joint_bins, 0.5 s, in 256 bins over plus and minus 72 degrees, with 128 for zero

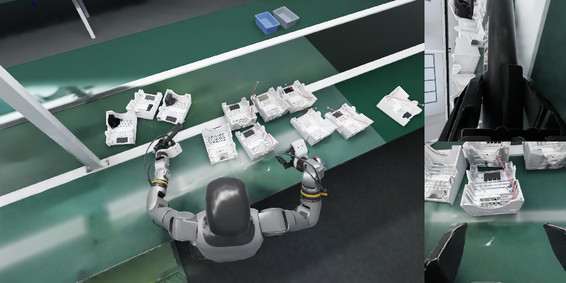R joints -12 -52 -33 -18 18 72 58, 298 -277 164, 72 31 -62, 36 -93 -5, 82. L joints -37 46 -28 28 22 16 -13, 438 271 51, 89 9 -44, -40 -28 -87, 38. Camera -120 49 1053, 48 -2 -87, -5 -100 -1

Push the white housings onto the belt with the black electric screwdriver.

128 128 128 128 128 128 128 255 129 129 128 126 128 129 128 0
